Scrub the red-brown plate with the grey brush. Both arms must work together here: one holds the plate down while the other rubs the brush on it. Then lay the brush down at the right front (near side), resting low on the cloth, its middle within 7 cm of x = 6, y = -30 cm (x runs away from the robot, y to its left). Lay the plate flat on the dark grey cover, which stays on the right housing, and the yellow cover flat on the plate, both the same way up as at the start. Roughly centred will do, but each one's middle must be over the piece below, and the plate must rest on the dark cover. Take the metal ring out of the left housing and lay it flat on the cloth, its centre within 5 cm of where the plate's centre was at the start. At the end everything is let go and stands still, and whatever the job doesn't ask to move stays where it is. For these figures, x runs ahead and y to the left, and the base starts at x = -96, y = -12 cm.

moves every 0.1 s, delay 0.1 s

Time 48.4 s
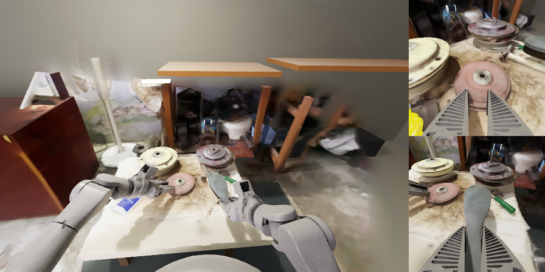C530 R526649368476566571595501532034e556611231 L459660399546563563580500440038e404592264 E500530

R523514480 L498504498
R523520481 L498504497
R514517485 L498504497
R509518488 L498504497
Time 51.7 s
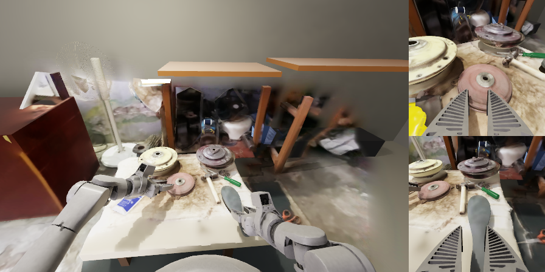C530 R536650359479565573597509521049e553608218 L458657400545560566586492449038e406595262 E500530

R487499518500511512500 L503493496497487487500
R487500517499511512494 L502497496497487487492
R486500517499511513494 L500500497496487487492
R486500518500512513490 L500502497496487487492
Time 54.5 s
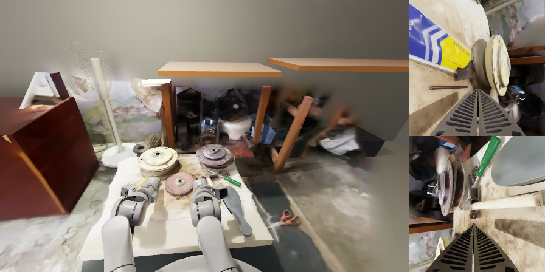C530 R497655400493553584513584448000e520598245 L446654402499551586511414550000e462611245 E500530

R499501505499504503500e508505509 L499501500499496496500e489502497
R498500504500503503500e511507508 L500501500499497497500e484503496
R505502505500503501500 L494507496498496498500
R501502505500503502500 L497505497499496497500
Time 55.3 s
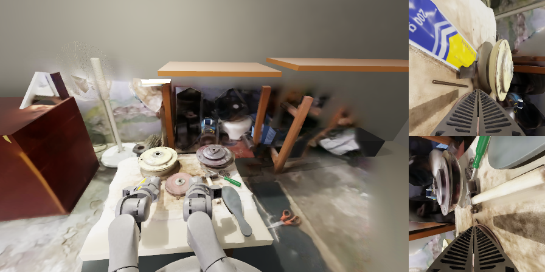C530 R493655403495553585501585447000e522599250 L446655402496552585498415552000e457611244 E500530

R505502500 L500503498
R503502499 L500502498
R502502499 L501502498
R502502499 L501502498
R502502499 L501502498
R502502499 L501502498
R502502499 L500502498
R502502499 L500501499
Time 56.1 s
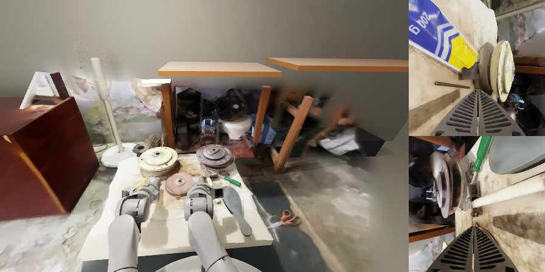C530 R495655404496553585502585447000e523600251 L446655402496553585498415553000e456611244 E500530

R501502499
hold
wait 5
R500506508 L500506508
R500512516 L500512516
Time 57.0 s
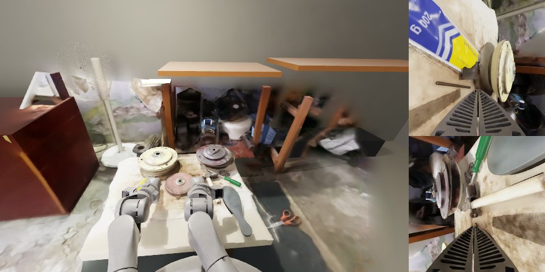C530 R495657404496553584502585447000e523599252 L446657402496553585498415553000e456611245 E500530

R500510520 L499510519
R499507519e509500523 L498509518e476500516
R499506513e513504518 L498507512e473500510
R508504511 L493508505
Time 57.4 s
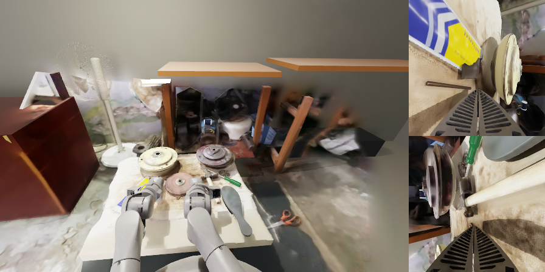C530 R493662409495554584501584446000e524598258 L447661408497553585497415553000e452611250 E500530

R504502506 L498505503
R499502503 L503503503
R498500502e508503506 L503501502e488500502
R498499502e510504506 L503500502e486500502
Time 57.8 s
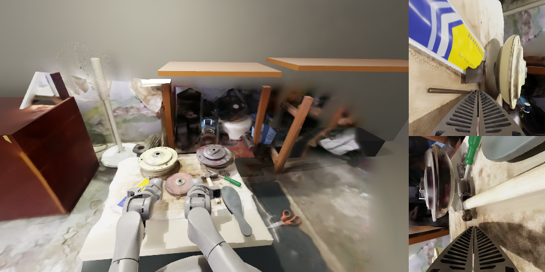C530 R493665410496554584501584446000e526599261 L447664409497553585497415553000e448611251 E500530

R503497505 L499502499
R498497503 L504501500
R493497502 L507500500
R491497502e502499506 L509500501
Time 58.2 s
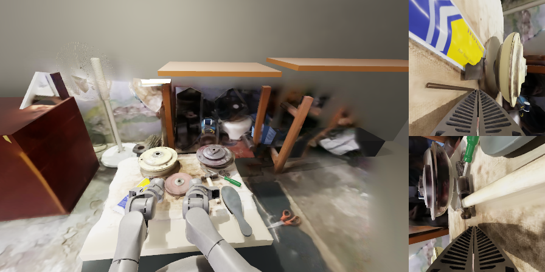C530 R492665410496554584502584446000e527599263 L448664409496553585498415553000e445611252 E500530

R492496502e505501507 L509499501e494499502
R494496503 L513500501e492499502
R492494501 L510498500
R491492500 L509496500
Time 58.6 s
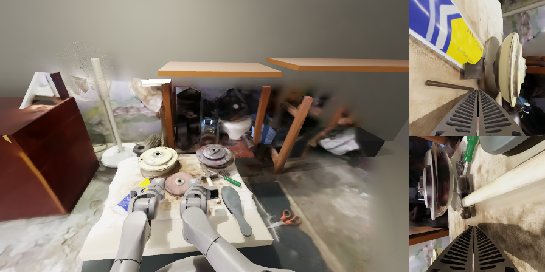C530 R492665411498554584501584446000e528599265 L448664409494553585498415553000e444611252 E500530

R491486501 L510489500
R492481501e510505502 L511483501
R492471501e514506503 L511474501
R494463503 L512467502e495499501
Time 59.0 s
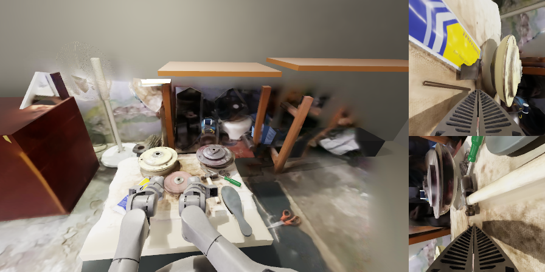C530 R491661410498554584501584446000e530600265 L447660409494554584497416554000e444611252 E500530

R494456503 L512461502e495499503
R492453502 L510458502
R492457503 L511460503
R493463503 L511465503
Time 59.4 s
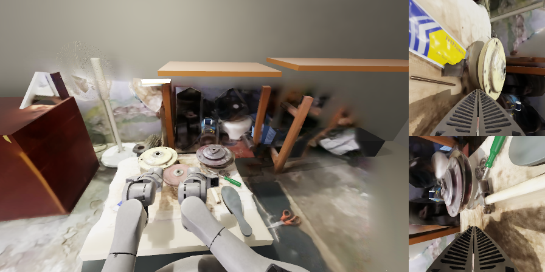C530 R492647410498554584501584446000e534601266 L448646408494554584497416554000e442611252 E500530

R493477501 L511479503
R493488501 L511490503
R493494500 L511496502
R493494500 L511496502
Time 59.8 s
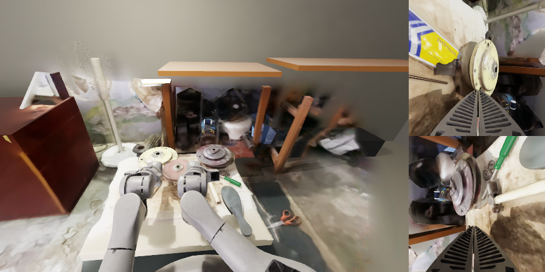C530 R492641411498554584501584446000e535601268 L448640409494554584497416553000e442611254 E500530

R493494500 L511496502
R493494501 L511496502
R493494501 L511496502
R493495500 L511496502
R493495500 L511496502
R493495500 L511496502
R493495500 L511496502
R493495500 L511496502
R493495500 L511496502
R499491505 L517491508
R505486511 L523487514501503500500
R511481518501499500500 L530483520501503499500
R514480521 L532481524501503499500
R507484515 L525485518
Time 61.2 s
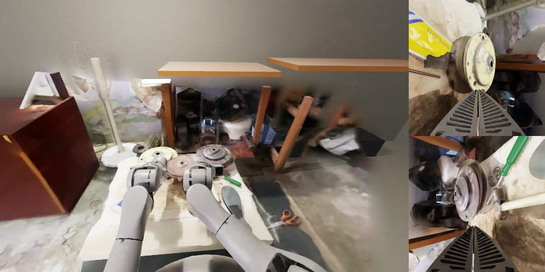C530 R498637416499554584500584446000e537601271 L454637414495554584498416554000e445610259 E500530

R508490515501499501500 L526490519
R513494520 L532494523500503500500
R512492519 L531492522501503500500e502491524
R512493520501499499500 L530492523502503499500e501490525
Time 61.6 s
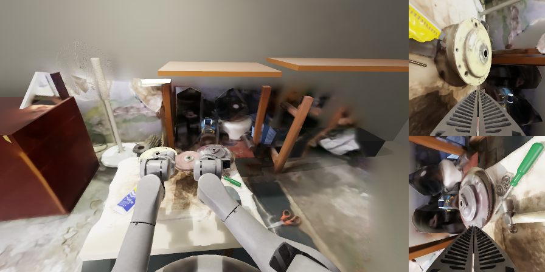C530 R506634422500554584499584446000e540600276 L462635421496554584499416554000e448607268 E500530

R514496522 L532494526501503499500
R513495520 L531494524501503500500
R514494521501499500500 L532492525501503500500
R516495523 L534493526501503499500
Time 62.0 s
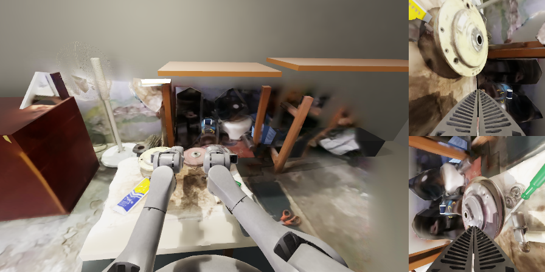C530 R514634430501554584499584446000e543598280 L470635430497554584500416554000e449603277 E500530

R513494522 L532492524502503499500
R514494522501499500500 L532492524502503500500e504482527
R516495523 L534493526e504478531
R511494521501499500500 L529492524
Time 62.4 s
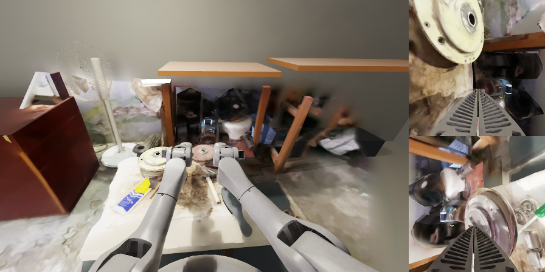C530 R524635438502554584498584446000e545595286 L480635439499554584501416554000e453597287 E500530

R512494521 L530492524501503499500
R516494524501499501500 L534493526501503499500
R512494521 L531492522501503499500
R508495518502499500500 L527493518
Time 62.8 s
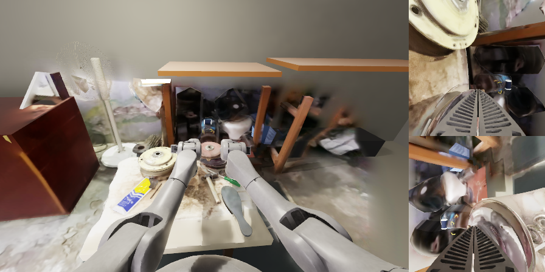C530 R532635445503555584497584445000e547592291 L488635447500554584502416554000e456589297 E500530

R506499516e496489510 L525497517e506470524
R502504512 L520502512e503475520
R491507507 L509504509
R489510503 L508508505
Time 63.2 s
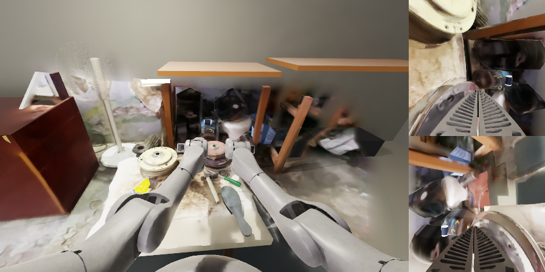C530 R539637451505554584497584446000e547588295 L495638453501554584501416554000e458579305 E500530

R491512502 L509510502
R490508502 L508507501
R490504502 L509503501
R492498502 L508498502
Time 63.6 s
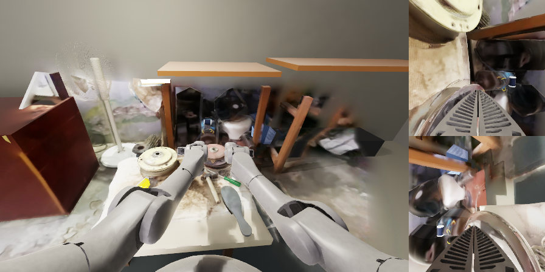C530 R539643452504554584497584446000e546588295 L495643453501553585502416553000e459576307 E500530

R494498501 L507499500
R498497501 L503498500
R503497500 L498498500e491502500
R506494498 L495495499e488506497
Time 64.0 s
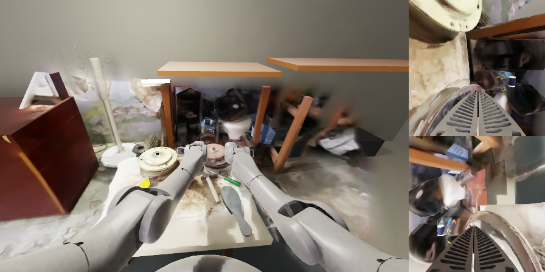C530 R539643452503553584497585447000e546588295 L495642453502553585502415553000e458576307 E500530

R506492496 L486491499
R507482491 L490482492
R505473486 L494473486
R505472487 L495473486
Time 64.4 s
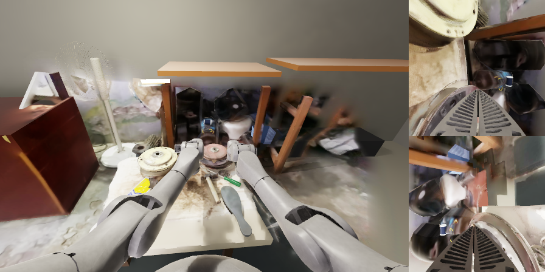C530 R541637449502554584497584446000e550591293 L492637451503553584502415553000e454581304 E500530

R503477488 L496478488
R502487494 L498488493
R502495498 L499496498
R502499499
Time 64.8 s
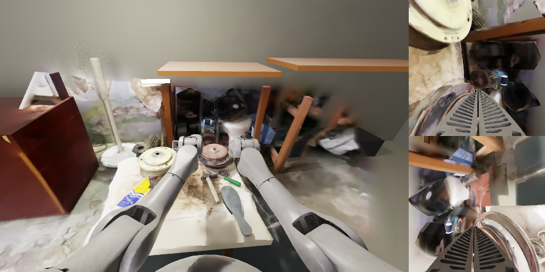C530 R541630446502553585497585447000e553594290 L492630448503553585502415553000e451586300 E500530

R502499500e496500499
R502498500e495499499
hold
hold
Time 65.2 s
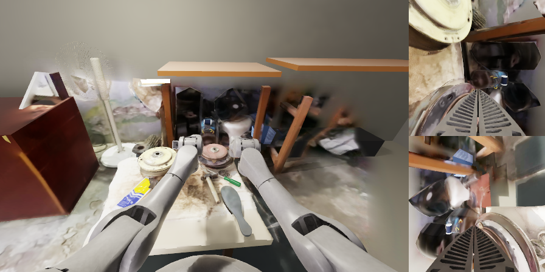C530 R542630446502553585497585447000e552594289 L491630448503553585502415553000e451586300 E500530

hold
hold
hold
hold
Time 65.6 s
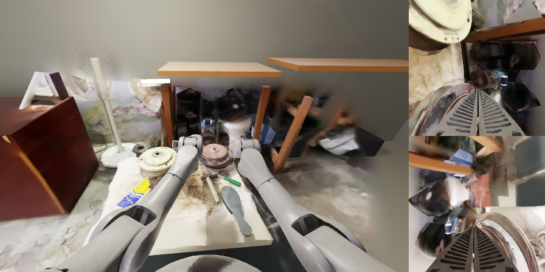C530 R542630445502553585497585447000e552595289 L491630448503553585502415553000e451586299 E500530

R501498496500500500514 L492502493502499500514
R503497492500499500509 L485504486504499501506
R507497488500499500523 L479510478505498501505
R508497485501499500517 L476512474506497500500
R506498487501499500509 L478512476505498500500
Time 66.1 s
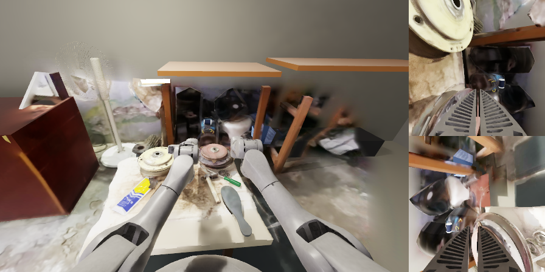C530 R543628442501553585498585447019e554597286 L485631442500547588501412547004e447593292 E500530

R507499486500499499519 L477512476505498500500
R507498485500499499519 L475510475506497501500
R507497486501499500510 L476512474506497501500
R507498486501498500520 L476512474506497500507
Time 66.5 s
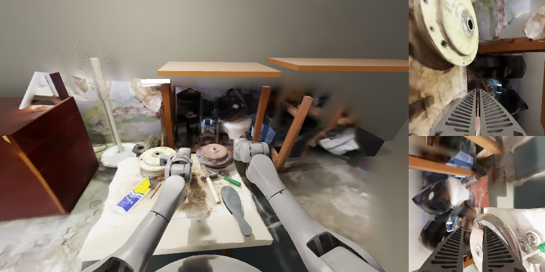C530 R545627437500552585499585448041e558601281 L476634433497539592501408539004e442602279 E500530

R507498485500498500519 L474512473506497500507
R506499485500499500510 L476512475505498500500
R505498485500499500520 L476513475505498500505
R506499485500498500519 L476512474506497500500e496510465
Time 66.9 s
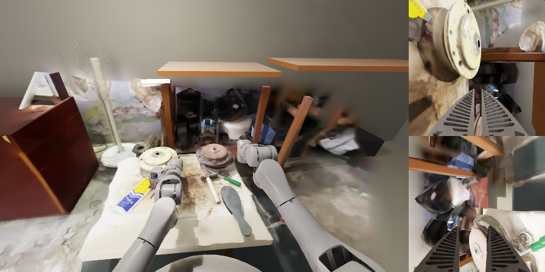C530 R548625431499551586500586449063e562603276 L466637423493531595500405531011e438607266 E500530

R505498486500498500510 L478512475505497500500e498508467
R505499484500498500519 L480514479506498500500
R505498483500498501518 L475514482508498501500
R505499486500499501510 L479516485506498501500
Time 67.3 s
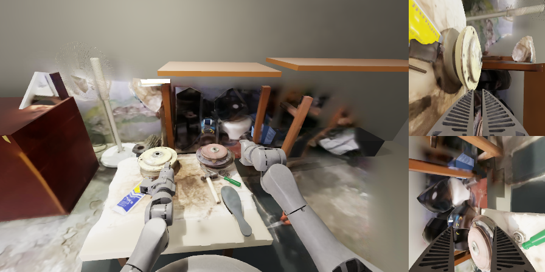C530 R550624425497551586501586449088e567606271 L455641415489521597499402521014e436610255 E500530

R504499488500499500520e516502491 L483516490505498500500
R503499488500498500519e517501492 L483513495505498500500
R505499490500499500510 L485513496504499500500
R504500492 L489510498504499499500
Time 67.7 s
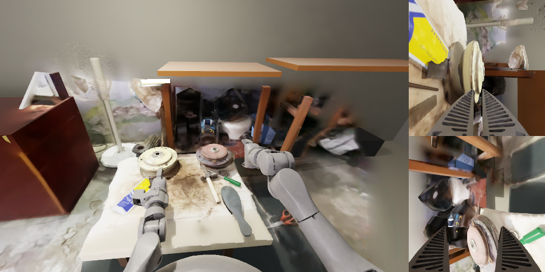C530 R552623421495550586502586450110e571607267 L447646412485512598500401512014e435610251 E500530

R501500493 L492507498503499499500
R501500495500499500509 L494504500503499500500
R501500496500499500509e512499497 L495503501
R501499496500499500505e513498498 L496503501502500499500
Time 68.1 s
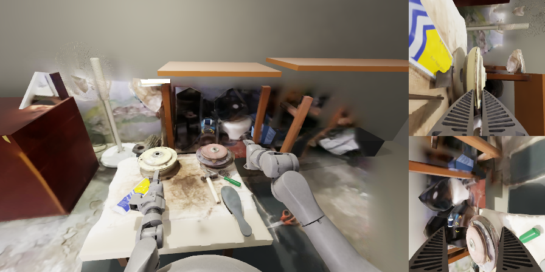C530 R553623418494551586503586449116e573607265 L443649411483508598500400508014e435610252 E500530

R502497498 L497501501
R500497499 L497502501502500499500
R499499498 L497501501
R500499497 L497502501501500500500
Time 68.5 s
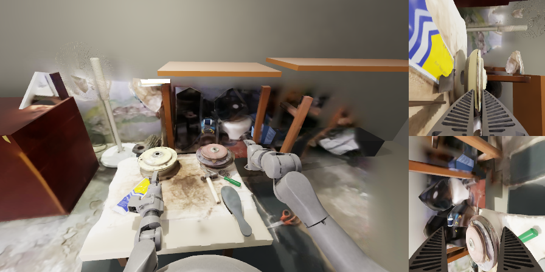C530 R553622417494551586504586450118e576607265 L441650410483506598500400506014e435610252 E500530

R500500497e512497499 L498500501
Re511497500
R503496502
R500496502
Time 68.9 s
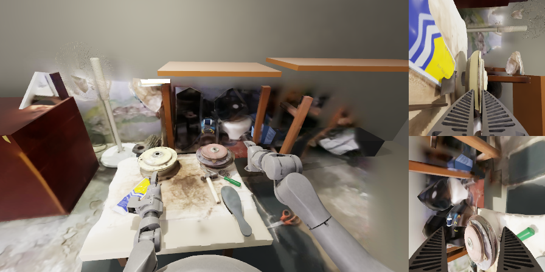C530 R553623416494551586504586449118e579606264 L440650410482505598500400505014e434610253 E500530

R499497501
R499497501
R499497501
R500498501
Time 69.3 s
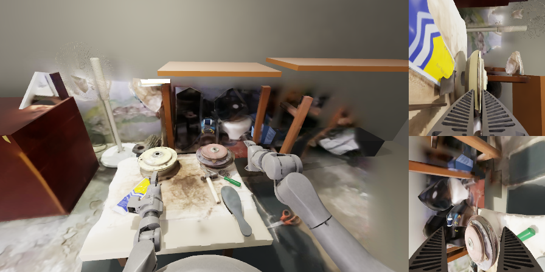C530 R553623416494551586503586449118e579606264 L440650411483505598500400505014e434610253 E500530

R500498501
R499498501
R499498501
R499498501
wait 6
L499500504
L498500509
L497499515
L497498519
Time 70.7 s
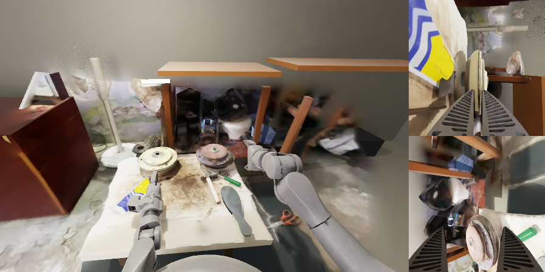C530 R553622416494551586503586449118e579606265 L440651413483505598500400505014e434609255 E500530

L498497519
L498497516
L499498511
L500498507
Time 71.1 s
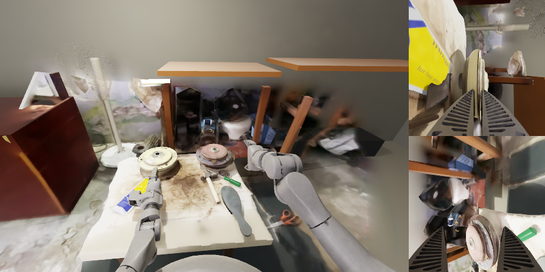C530 R553622416494551586503586449118e579606265 L438651419483505598500400505014e435608262 E500530

L501498503501500499485
L501498502501500499485
L501499501500500500494
L501500500500500500495
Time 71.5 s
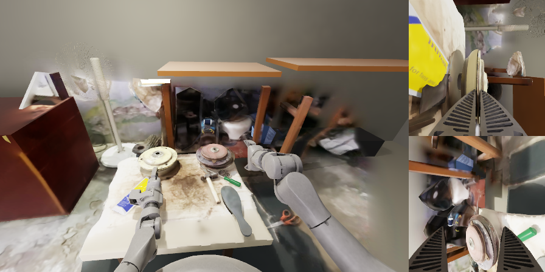C530 R553622416494551586503586449119e579606265 L438650421483504598499400504005e435607263 E500530

L501500500500500500495
L502495500
L502490500
L501477500502500501495
L500465499505500502495
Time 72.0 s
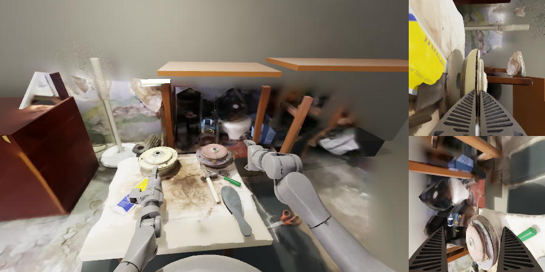C530 R553622416494551586503586449119e579606265 L439648421483505598498400504005e435608262 E500530

L499465499505499501495
L499468499504499501495
L500481499
L500492499
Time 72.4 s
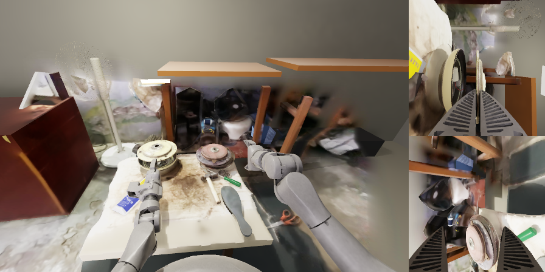C530 R553622416494551586503586449119e579606265 L439636421482499598499400499005e434608260 E500530

L499497499
L499497499
L500497499
L500496499
L500496499
L500496499
L500497499
L500497500
L500497500
L500496500
L500495500
